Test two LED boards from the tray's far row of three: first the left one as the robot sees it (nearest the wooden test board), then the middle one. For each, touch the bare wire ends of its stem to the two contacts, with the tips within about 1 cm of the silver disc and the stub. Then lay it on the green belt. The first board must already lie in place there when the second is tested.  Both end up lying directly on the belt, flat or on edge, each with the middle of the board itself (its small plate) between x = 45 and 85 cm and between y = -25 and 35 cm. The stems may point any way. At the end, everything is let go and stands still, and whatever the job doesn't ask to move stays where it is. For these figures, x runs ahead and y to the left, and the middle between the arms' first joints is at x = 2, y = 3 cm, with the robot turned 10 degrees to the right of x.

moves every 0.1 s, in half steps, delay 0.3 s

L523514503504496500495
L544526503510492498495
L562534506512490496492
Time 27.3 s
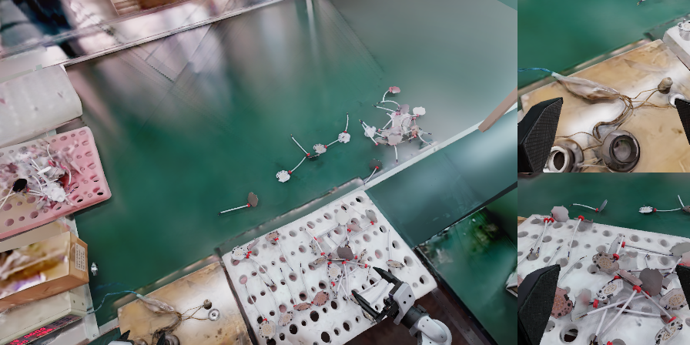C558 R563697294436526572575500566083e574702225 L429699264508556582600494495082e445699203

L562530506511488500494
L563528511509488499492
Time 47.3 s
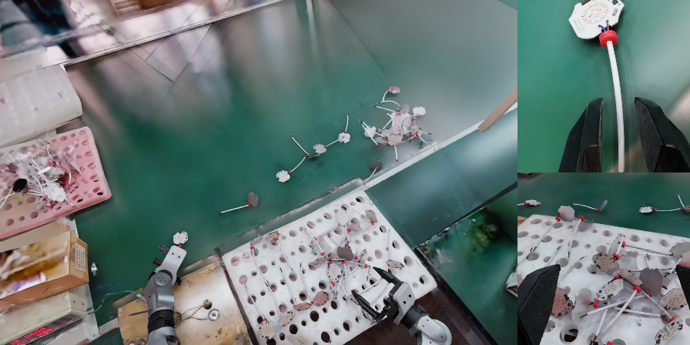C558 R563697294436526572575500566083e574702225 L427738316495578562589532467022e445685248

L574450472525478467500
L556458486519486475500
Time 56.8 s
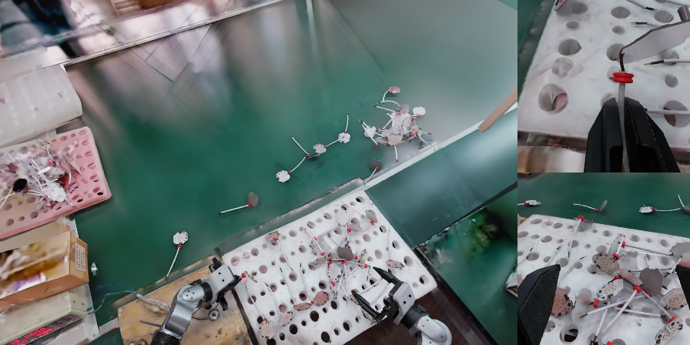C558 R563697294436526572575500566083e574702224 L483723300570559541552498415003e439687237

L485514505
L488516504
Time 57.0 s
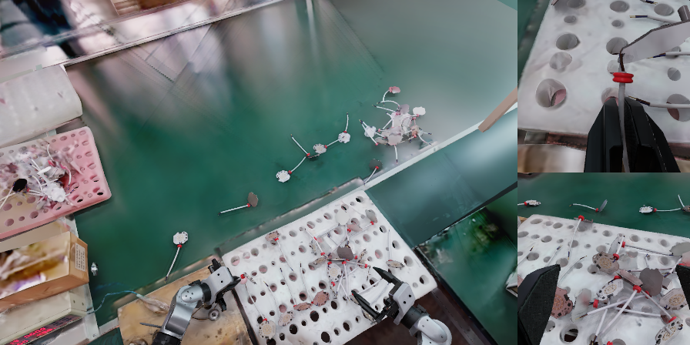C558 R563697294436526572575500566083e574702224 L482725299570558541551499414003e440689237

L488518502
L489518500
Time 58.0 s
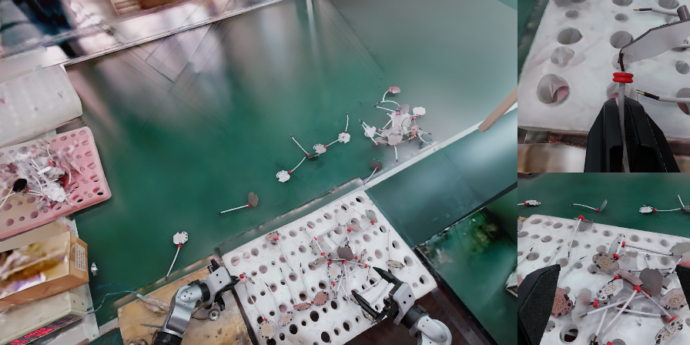C558 R563697294436526572575500566083e574702224 L481728300571557541551500414003e441690237

hold
hold
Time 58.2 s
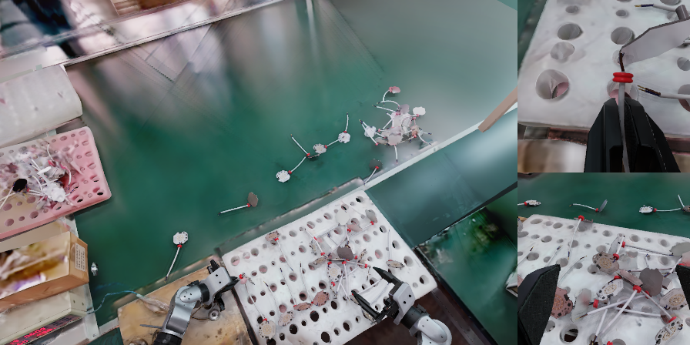C558 R563697294436526572575500566083e574702224 L481728300571557541551499414003e441690237

hold
hold
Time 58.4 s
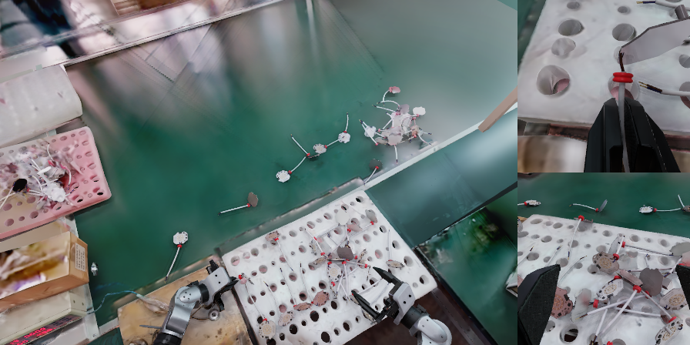C558 R563697294436526572575500566083e574702224 L480729300570558542552499414003e441691236

hold
hold
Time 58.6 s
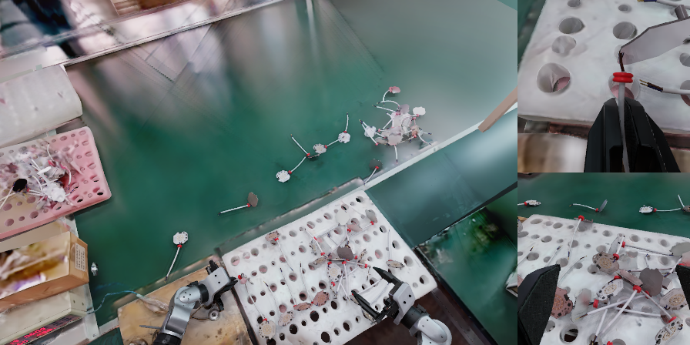C558 R563697294436526572575500566083e574702224 L480729300570558542552499415003e441690236

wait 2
L506474507503500503498
L509450510503498508498
L498452521508492518498
L489470526511488526498
L478488532515486532498
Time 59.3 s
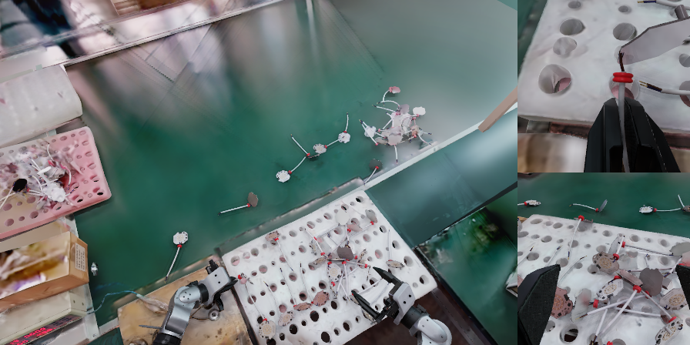C558 R563697294436526572575500566083e574702224 L480727300569559542552500415003e440689237

L472496536517484537498
L464502546515486537498
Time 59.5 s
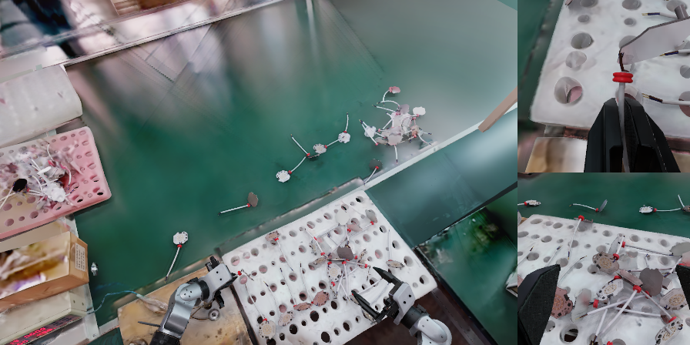C558 R563697294436526572575500566083e574702224 L479723302564562545554505416003e439687237

L456504555514486534498
L449506566515488532498
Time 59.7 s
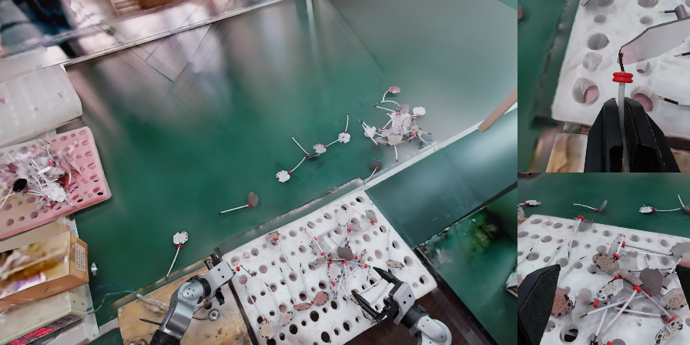C558 R563697294436526572575500566083e574702224 L478721305556565551557514419003e439685238

L441510569515488532498
L459508548511492522498
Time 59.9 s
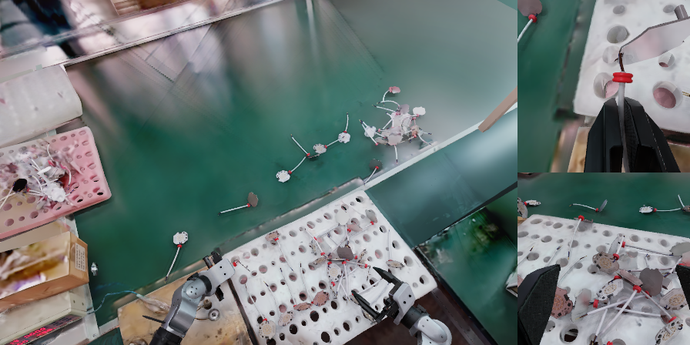C558 R563697294436526572575500566083e574702224 L475721309547568556558524422003e440685240

L459510548511492522498
L455510557512490524498
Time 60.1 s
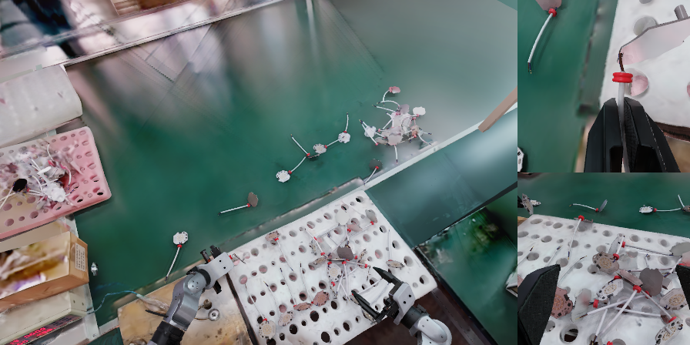C558 R563697294436526572575500566083e574702224 L471722314539570560558532425003e441684243

L467506549511494520498
L459508546512490524498
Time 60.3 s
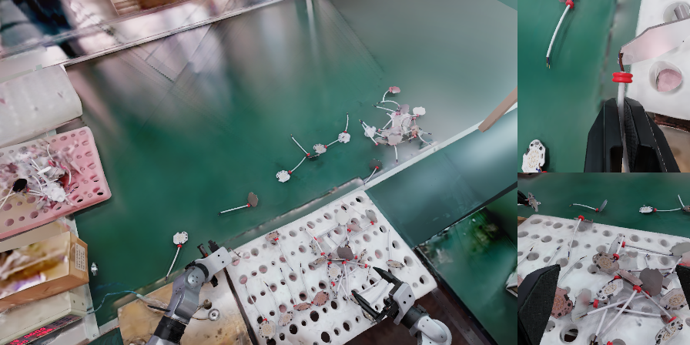C558 R563697294436526572575500566083e574702224 L467723318533570563558538428003e443684245

L455510551516488530498
L470506542512492524498
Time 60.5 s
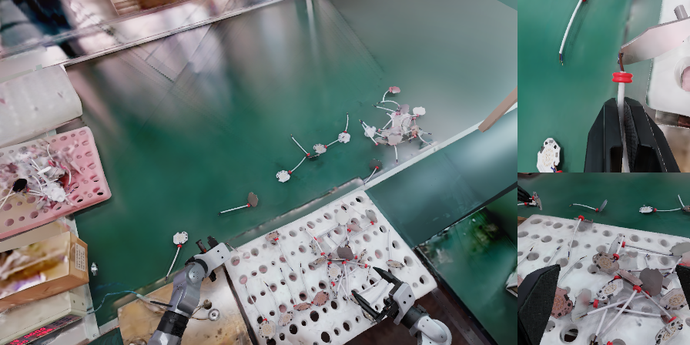C558 R563697294436526572575500566083e574702224 L464724323527570566557544430003e444684248

L470514535512492524498
L471518533512492524498
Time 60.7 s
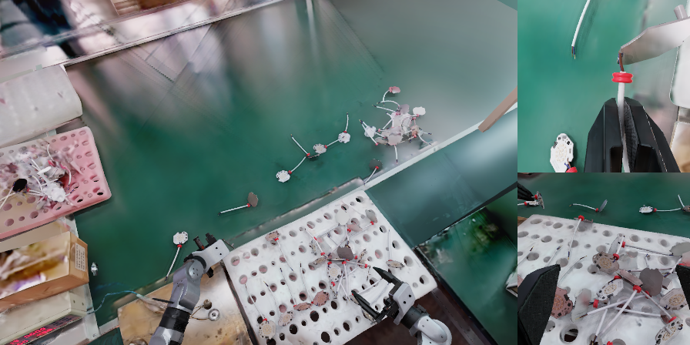C558 R563697294436526572575500566083e574702224 L461725326521569569556549434003e446684250

L478518532510494524498
L481518520507496516498
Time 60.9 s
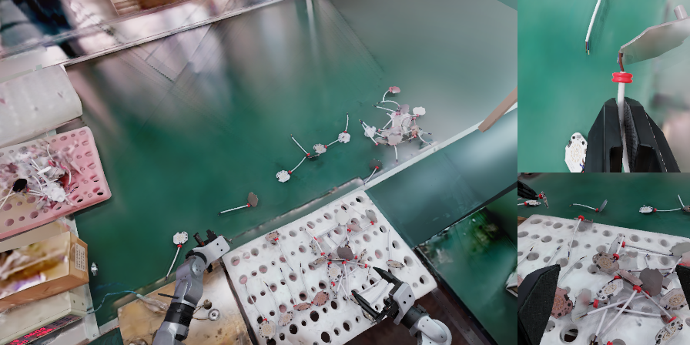C558 R563697294436526572575500566083e574702224 L458726330514568572555555437003e449685252

L486520512502498510498
L494520508
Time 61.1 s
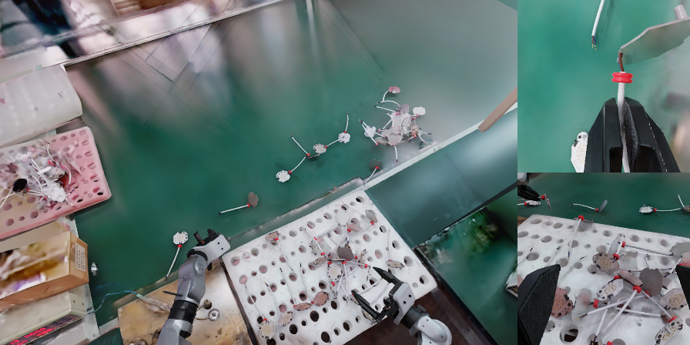C558 R563697294436526572575500566083e574702224 L457728332509567574553560440003e451686253

L498520506
L498514506
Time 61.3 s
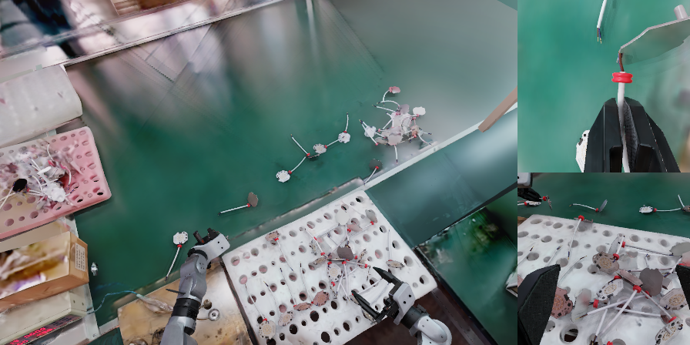C558 R563697294436526572575500566083e574702224 L455730334505566575552563442003e453686255

L498512504
L498512504
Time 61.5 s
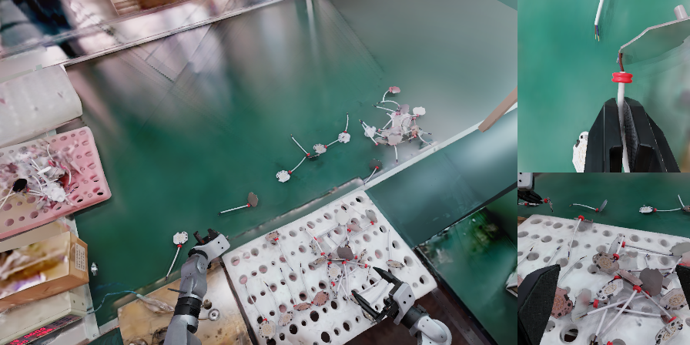C558 R563697294436526572575500566083e574702224 L455732334505566575552563442003e455687256

L498512504
L501512503
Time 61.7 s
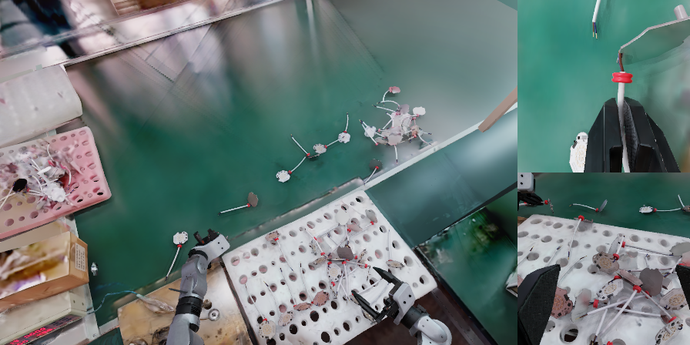C558 R563697294436526572575500566083e574702224 L455734334504566575552563442003e456688256

L498506504
hold
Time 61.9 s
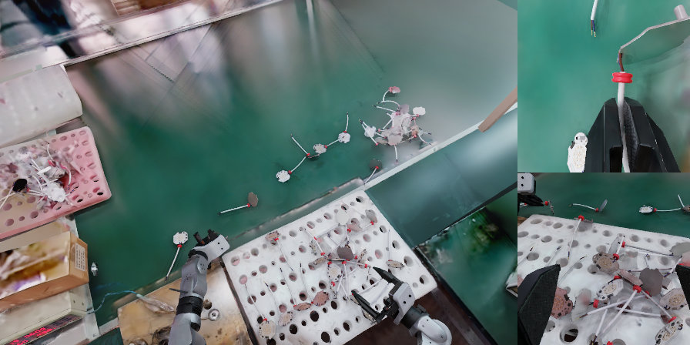C558 R563697294436526572575500566083e574702224 L455735334504566575552563442003e457688257

L501498503
L502494505502504505520
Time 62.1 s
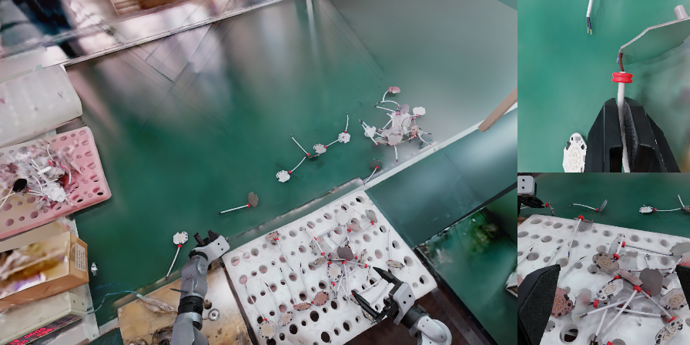C558 R563697294436526572575500566083e574702224 L454736334504566575552563442003e458688257

L504494506502504505520
L501496503501502503514
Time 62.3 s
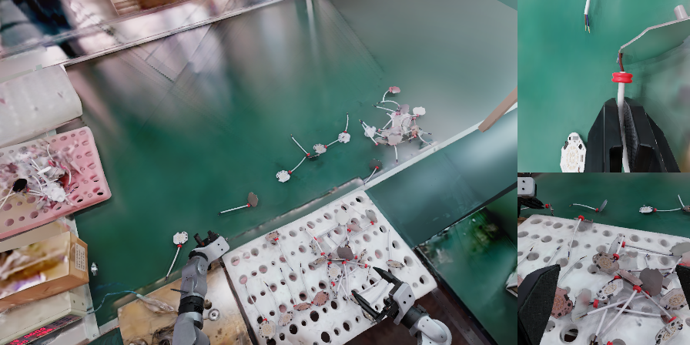C558 R563697294436526572575500566083e574702224 L454737334504566575552563442003e458688257

hold
hold
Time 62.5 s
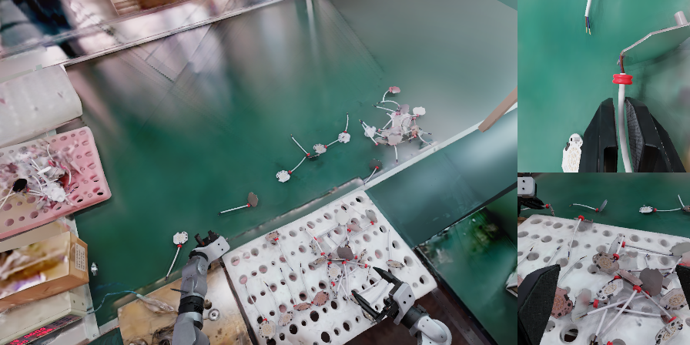C558 R563697294436526572575500566083e574702224 L454736334504566575551563442013e458688257

hold
hold
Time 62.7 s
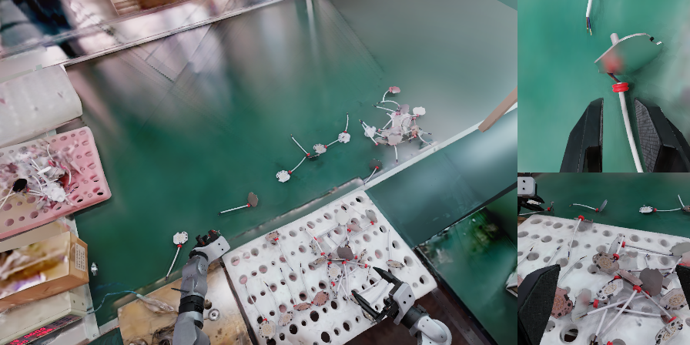C558 R563697294436526572575500566083e574702224 L454736335504565576551564442021e459688257

hold
hold
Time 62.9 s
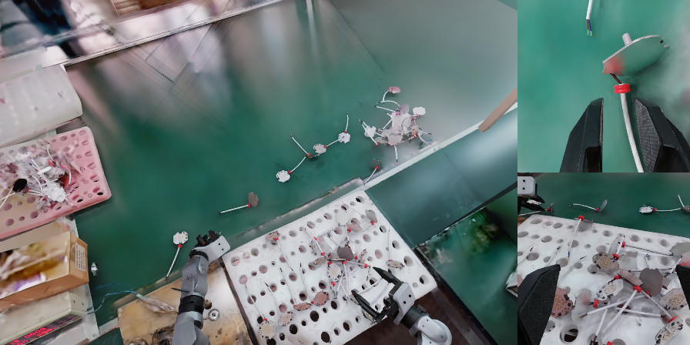C558 R563697294436526572575500566083e574702224 L455736335504565576550564442021e458688257

hold
hold
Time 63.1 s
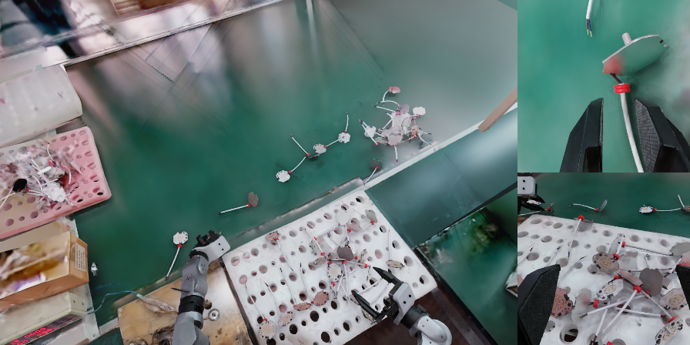C558 R563697294436526572575500566083e574702224 L455736335504565576550564442021e458688257

L500474489
L500450478
L505430463500500500526
L527428455498504495526
L523422449498502495540
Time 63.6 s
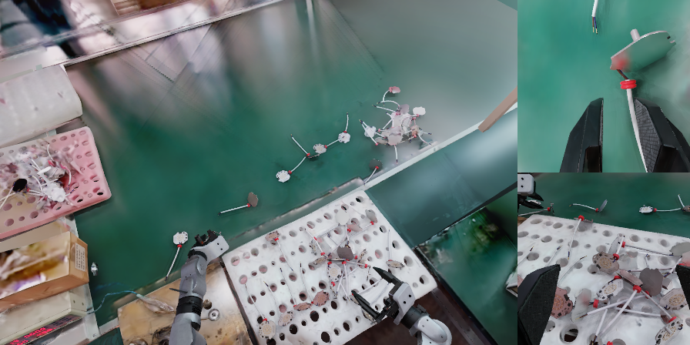C558 R563697294436526572575500566083e574702224 L452733334502565576550565443021e455687256

L521420444500502496538
L516448461500500496526
